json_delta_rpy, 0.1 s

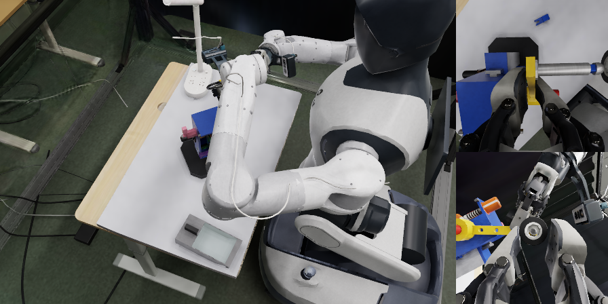R 355 -96 339, 8 94 34, 32 -35 88, 28. L 409 -11 316, 37 -38 -85, -72 -69 -1, 7. Camera 110 743 1244, 19 -51 -84, -94 -35 0

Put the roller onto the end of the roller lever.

{"right": {"position": {"x": -0.1, "y": 0.9, "z": -0.2}, "rotation": {"roll": 0.5, "pitch": -0.2, "yaw": 0.5}, "grip": 0.00}, "left": {"grip": 0.00}}
